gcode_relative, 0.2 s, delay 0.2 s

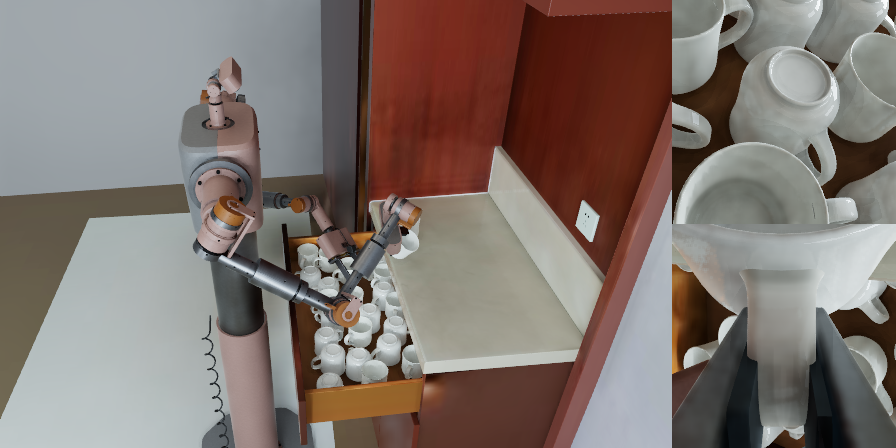R 496 -69 326, 15 50 -85, 4 -86 -50, 9. L 397 -5 165, 42 -72 -56, -71 -64 29, 78. Camera 111 -1554 1440, 12 82 -56, 99 -14 0

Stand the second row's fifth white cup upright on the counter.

T1 G91 G1 X8.7 Y-4.3 Z-0.5 A-4.5 B-6.3 C3.9 S0.0
T2 G91 G1 X-1.3 Y-6.9 Z-5.5 A3.4 B-0.7 C-0.8 S78.0
